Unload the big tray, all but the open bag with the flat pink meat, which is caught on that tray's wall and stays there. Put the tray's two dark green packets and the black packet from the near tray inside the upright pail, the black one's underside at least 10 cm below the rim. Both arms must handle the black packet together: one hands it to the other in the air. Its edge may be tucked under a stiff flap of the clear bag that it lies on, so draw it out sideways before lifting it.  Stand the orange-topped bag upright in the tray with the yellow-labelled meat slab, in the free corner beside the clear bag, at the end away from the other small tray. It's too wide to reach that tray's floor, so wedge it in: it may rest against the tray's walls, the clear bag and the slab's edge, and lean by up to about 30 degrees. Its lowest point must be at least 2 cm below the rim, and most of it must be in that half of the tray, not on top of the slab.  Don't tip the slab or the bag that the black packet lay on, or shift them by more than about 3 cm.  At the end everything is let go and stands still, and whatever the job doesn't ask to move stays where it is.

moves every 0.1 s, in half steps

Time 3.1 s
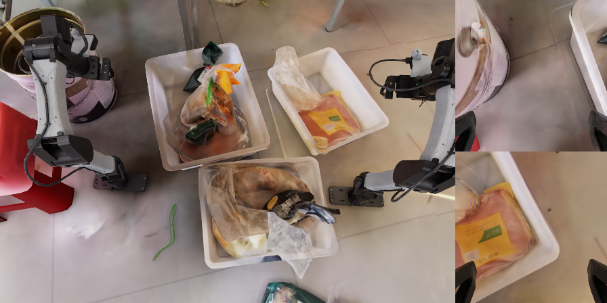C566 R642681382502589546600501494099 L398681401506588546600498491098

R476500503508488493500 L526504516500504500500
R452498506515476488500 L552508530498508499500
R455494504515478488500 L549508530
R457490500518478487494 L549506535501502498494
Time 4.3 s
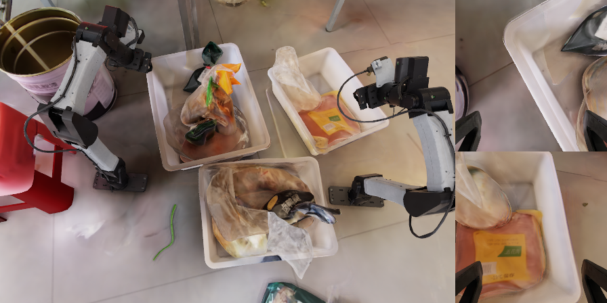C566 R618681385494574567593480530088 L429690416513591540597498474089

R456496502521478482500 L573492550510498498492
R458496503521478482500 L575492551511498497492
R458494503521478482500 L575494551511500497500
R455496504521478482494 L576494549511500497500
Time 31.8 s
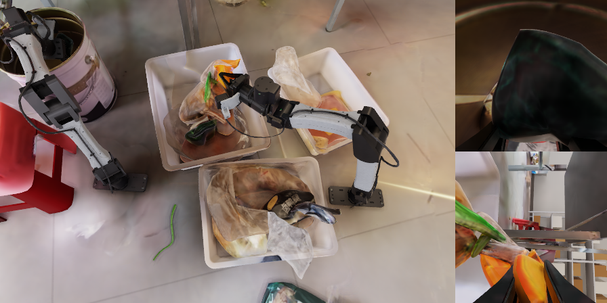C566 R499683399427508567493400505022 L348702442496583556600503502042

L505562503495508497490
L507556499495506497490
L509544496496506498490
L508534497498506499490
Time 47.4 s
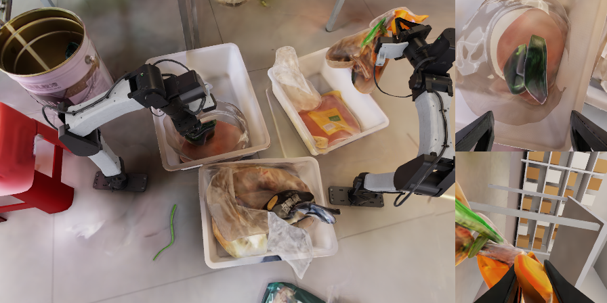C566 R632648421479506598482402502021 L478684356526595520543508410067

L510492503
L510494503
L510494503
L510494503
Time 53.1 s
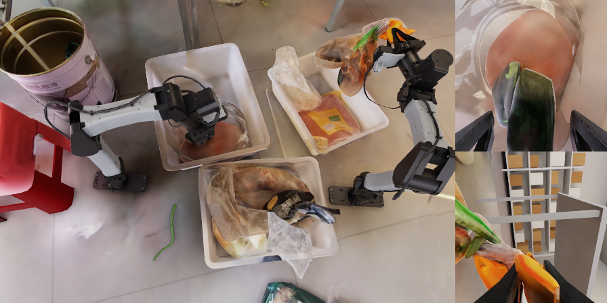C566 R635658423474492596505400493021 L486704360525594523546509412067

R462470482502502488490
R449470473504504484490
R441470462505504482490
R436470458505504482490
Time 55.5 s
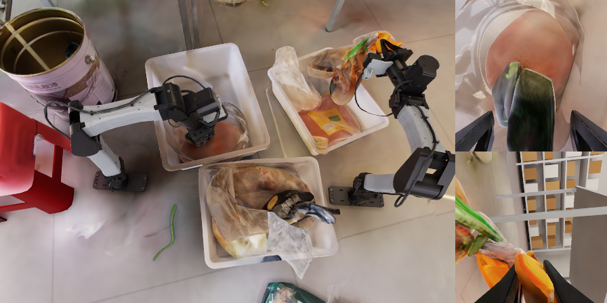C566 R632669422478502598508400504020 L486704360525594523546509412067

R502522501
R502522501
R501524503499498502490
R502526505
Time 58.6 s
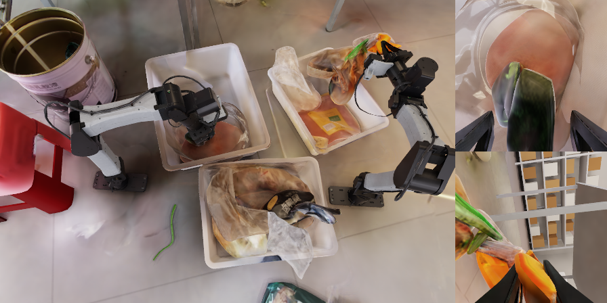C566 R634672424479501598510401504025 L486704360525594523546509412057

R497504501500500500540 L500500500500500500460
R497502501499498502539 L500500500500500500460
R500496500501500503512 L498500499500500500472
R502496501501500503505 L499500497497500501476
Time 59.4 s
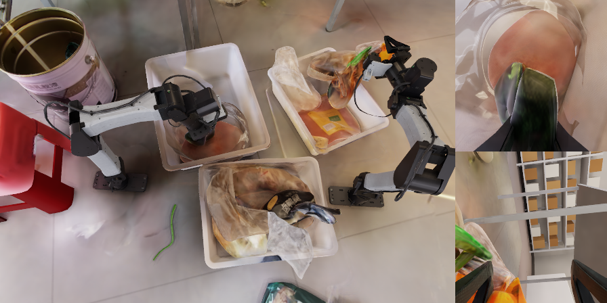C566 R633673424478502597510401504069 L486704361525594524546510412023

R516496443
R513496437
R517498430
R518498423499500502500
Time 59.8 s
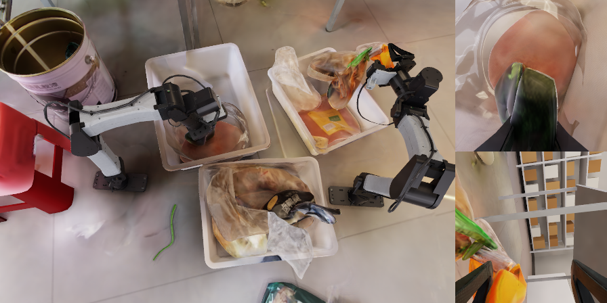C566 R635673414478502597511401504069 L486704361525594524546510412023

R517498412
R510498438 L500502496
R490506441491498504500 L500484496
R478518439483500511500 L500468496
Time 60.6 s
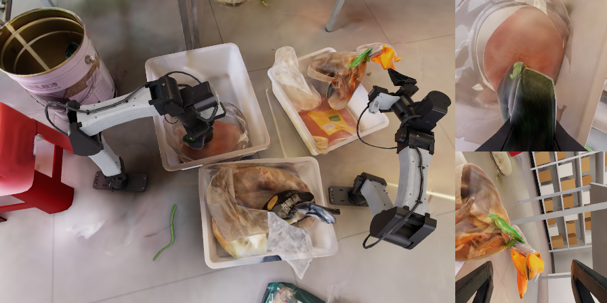C566 R627675389475514596520404519069 L485697357526595518544505411022

R465500455482506513500 L514408521519496476490
R463492449479506514500 L510400519520496474490
R465480450485508512500 L508396520521496473490
R466472448485508512505 L506382519524494467490
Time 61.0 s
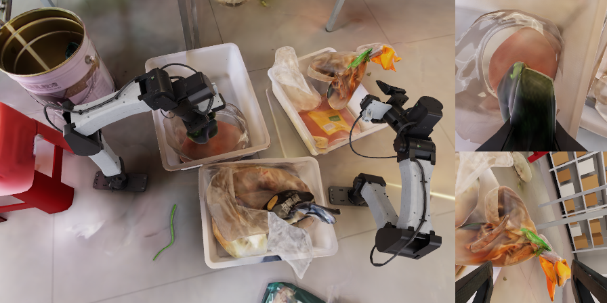C566 R618679380471527592527410535070 L487687358534592520545503411022

R464480443478508516505 L502376517525494466490
R472480447481508515500 L496378516525494466490
R472476445481508515500 L492402519521494473490
R473482440476508517500 L489428517519494481490
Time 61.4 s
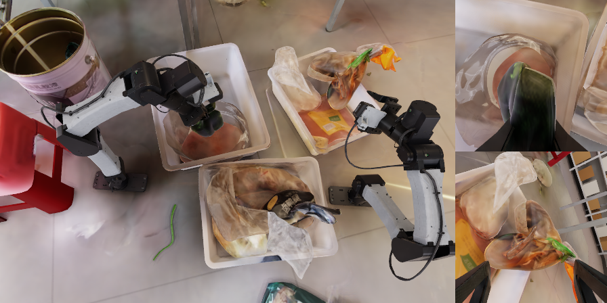C566 R609680370465540585531420551074 L488676358545586523545501411022

R480480449480508517500 L492448516518494487490
R482478448479510518500 L493454514516494490490
R479482441473508517500 L493454514516494490490
R486480454480508517500 L493454517517494489490
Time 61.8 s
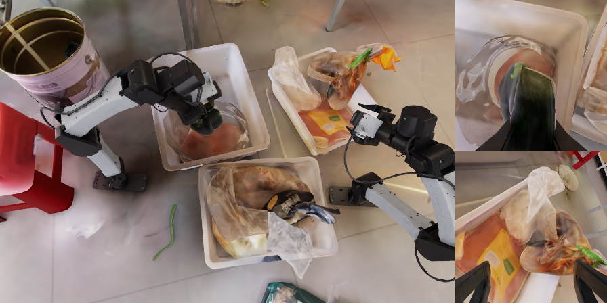C566 R602681358457550575533431565074 L487674359545586525546501411022

R490478459477510517500 L496462516515494490490
R486488450468508517500 L496474512513496493490
R489486465477506513500 L501482507507498495490
R487484468476510515500 L501488503
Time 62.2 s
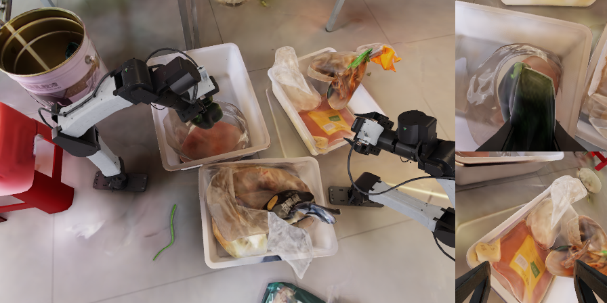C566 R598681349450558564533444576074 L487671361547583530548505412022

R486490459470508514500 L502496501
R477488445464502517500
R478484448463506519500
R477482445461508518505
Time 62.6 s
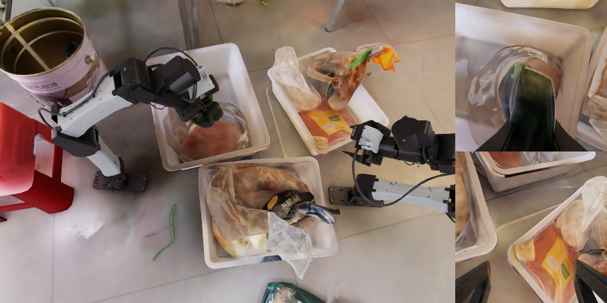C566 R594681337443567547528462588075 L487670361548582531548505412022

R473482443461508518505
R473482443459512517500
R475480444459514517500
R476478442459514517500
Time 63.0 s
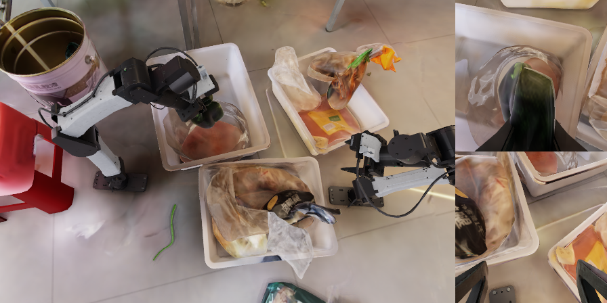C566 R589681324437572527522483596078 L487670361548582531548505412022

R476478438459514517500
R478480434460514515500
R477478432463516514500
R481480458472518510500
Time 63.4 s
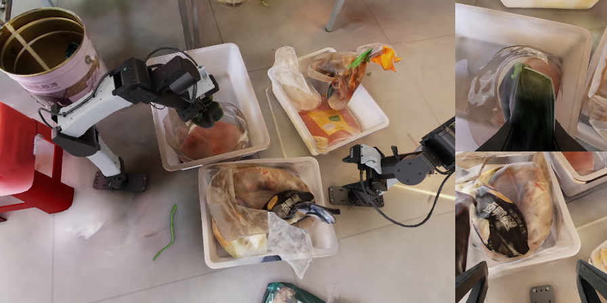C566 R586680310433574509518504598078 L487670361548582531548505412022

R483480459474520511500
R485478451475516514500
R485478447476512512500
R484482458480516512500
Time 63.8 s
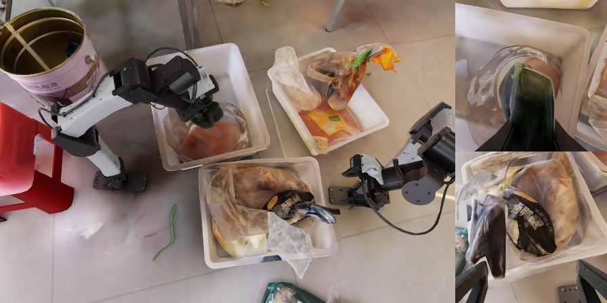C566 R584679301431573501519517597078 L487670361548582531548505412022

R486482466483516511500
R488480471485514512500
R487480477487512511500
R487480482490512511500
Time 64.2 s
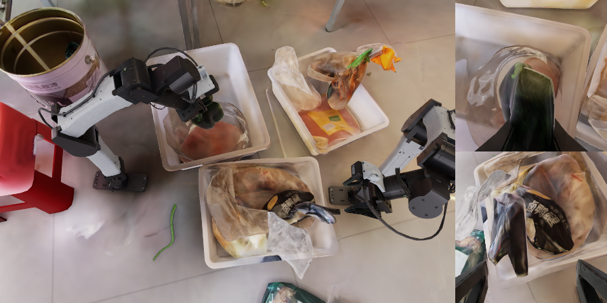C566 R584679295430572497521525595078 L487670361548582530548504412022

R488480485493510510500
R487482486495508509500
R487480486494506511500
R487480486494506511500
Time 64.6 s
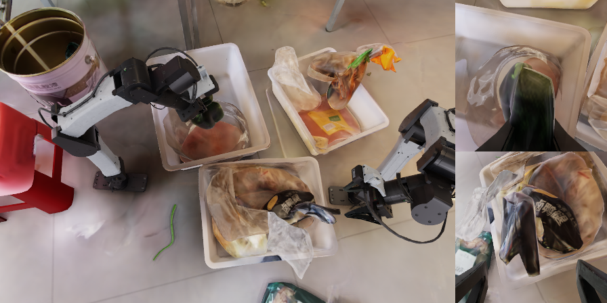C566 R583679291429571495522529593078 L487670361548582530548504412022

R488480489497506510500
R489484494500506509500
R489482499501504507500
R489482503500504509500
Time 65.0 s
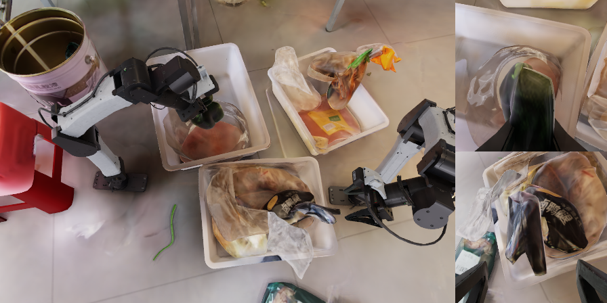C566 R583679290429570494522530593078 L487670361548582530548504412022

R489482503501504507500
R491482504501504507500
R490482506501504507500
R493486505502504505500
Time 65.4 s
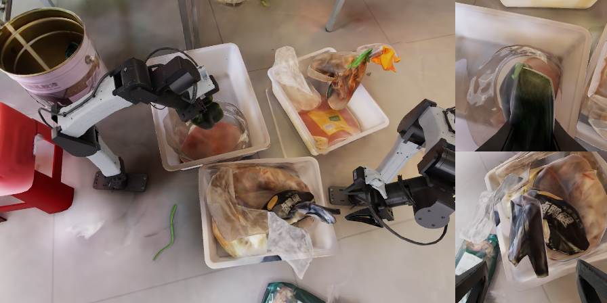C566 R583678290427569494522531592078 L487670361548582530548504412022

R494492503
R497496501
hold
hold
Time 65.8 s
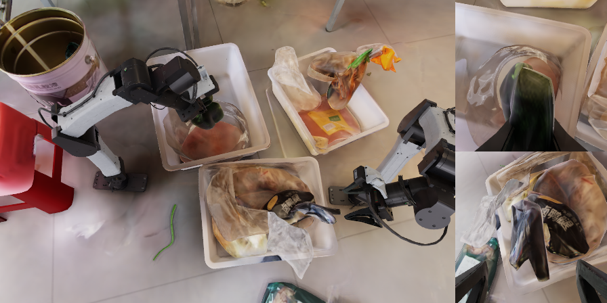C566 R582677290426568496523531592078 L487670361548582530548504412022

hold
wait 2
R480518499 L476484515507492499490
R460536495 L455470530514484498490
R452558493505498498500 L437456542520476497490
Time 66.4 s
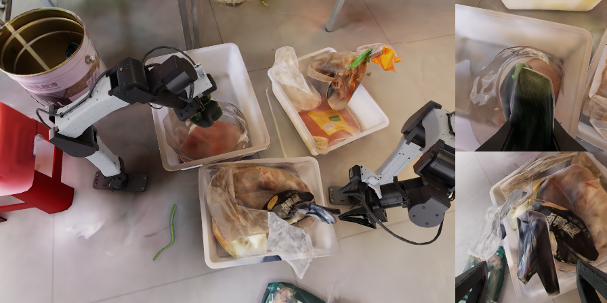C566 R577677289424565496526536590078 L485668361549581533549506413022

R458574494511490492500 L424452550524472497490
R463572494512488490500 L422450558526468498490
R463570494510488489500 L423452561526466498490
R479556493509486491500 L443468549520472501490
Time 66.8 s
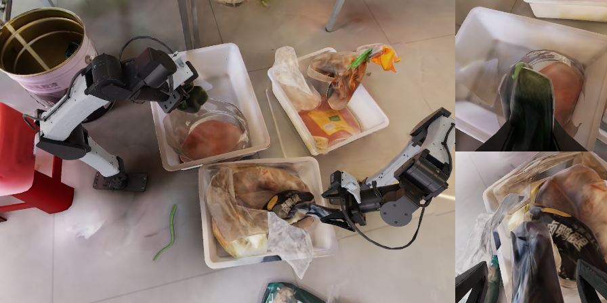C566 R569685289424565498527534590078 L474661367546575548559514421022

R486550493507486490500 L444464550521472500490
R487546491506488492500 L437458551521470500490
R484546492504490493500 L426448556524466497490
R490542493505492491500 L417438556527464496490
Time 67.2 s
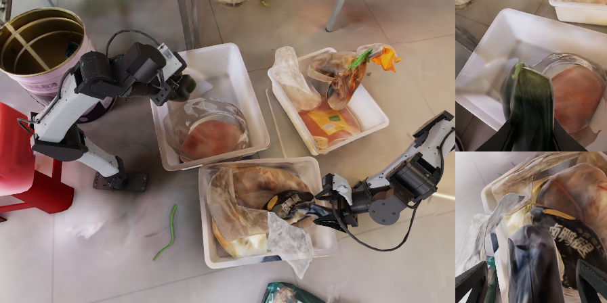C566 R565688289424565497525533591078 L466657373540571558568520429022

R498536495505492491500 L414430556530464495490
R503528495504492493500 L415432555530464495490
R503526495503494495500 L416434553530464500490
R502526496503494495500 L416436553529464501490
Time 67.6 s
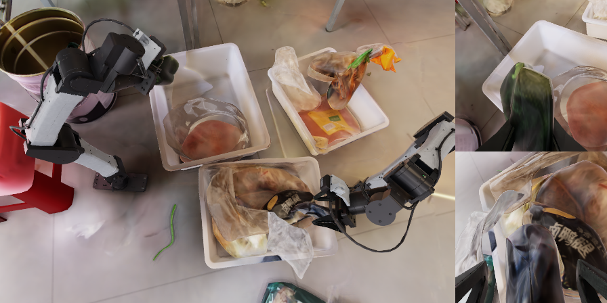C566 R565689288425566497525532591078 L454648380532562572579524444022

R502524496503494495500 L418438549528466503490
R504518497503494495500 L416440548528464503490
R504508497 L413436545528464503490
R501504498 L417438542527464505490
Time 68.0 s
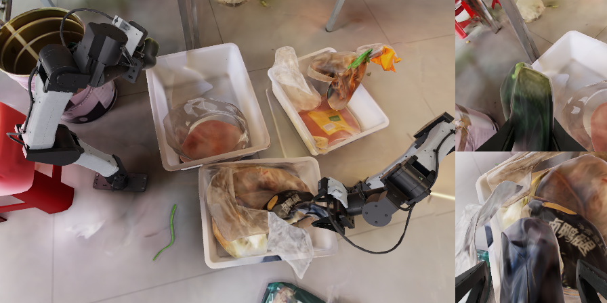C566 R565692288427568496523530592078 L443641386521554582587529459022

L416436539527462505490
L416436539527462505490
L421440538524462506490
L420442540524462506490
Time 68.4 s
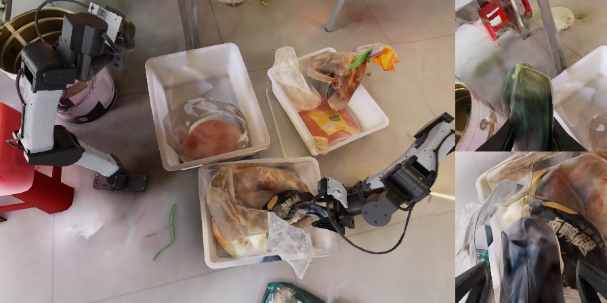C566 R565692288427568496523530593078 L432633391507544590592531477022

L420444540523460508490
L429454537518462509490
L428454534516462508490
L431458536516462508490
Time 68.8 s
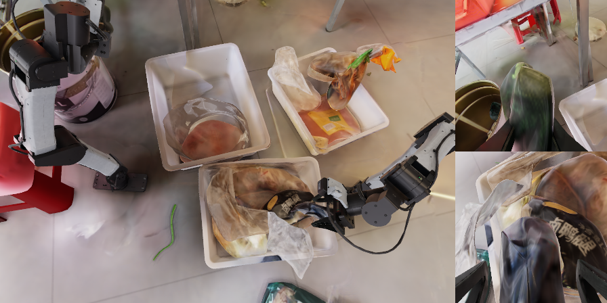C566 R565692288427568496523530593078 L420625395491535593595532497022

L437464535514464507490
L455474526509472509490
L461480522505476507490
L464486522504478505490
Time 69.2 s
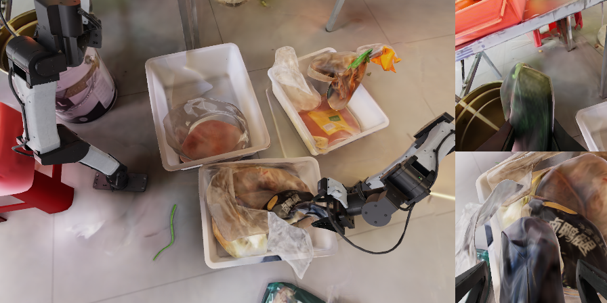C566 R565692288427568496523530593078 L414622398480530593594532510022

L464490522504478505490
L466488521504480505490
L472492519502480505490
L475496518501482507490
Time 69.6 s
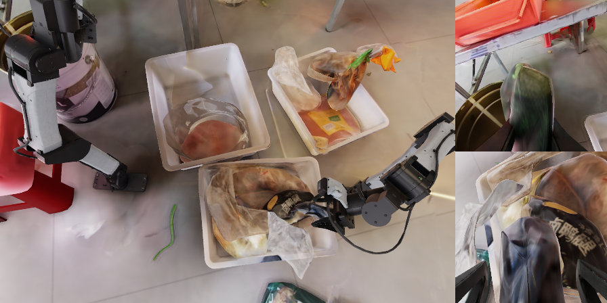C566 R565692288427568496523530593078 L409620400474528592593531517022

L476496519502482505490
L475496518502482505490
L477498517499484506490
L483500516499486506490
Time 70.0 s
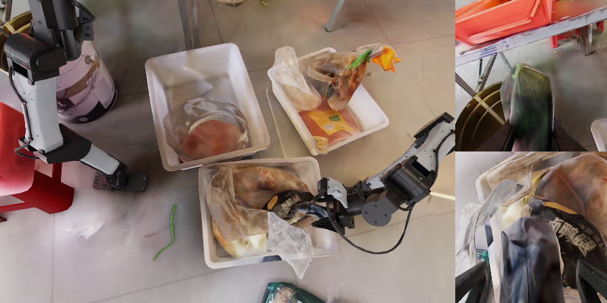C566 R565692288427568496523530593078 L407619400469527591592531522022

L489500517499490506490
L491500513499492506490
L491500513497492505490
L492502511497492505490
